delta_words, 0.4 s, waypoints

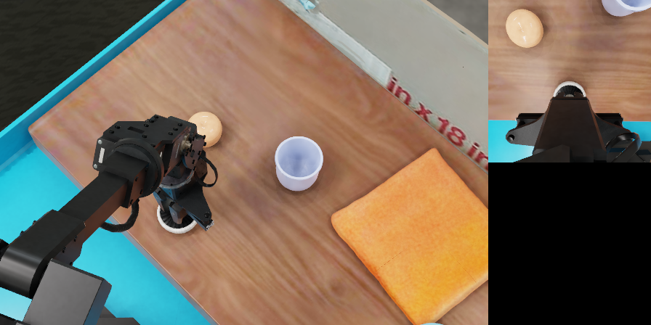R -70 805 312, 0 100 -1, 71 0 -70, 13. Camera 840, 0 91 41, 100 0 0

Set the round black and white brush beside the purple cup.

R right 1 up 24 near 1 tipaway 0 close 11
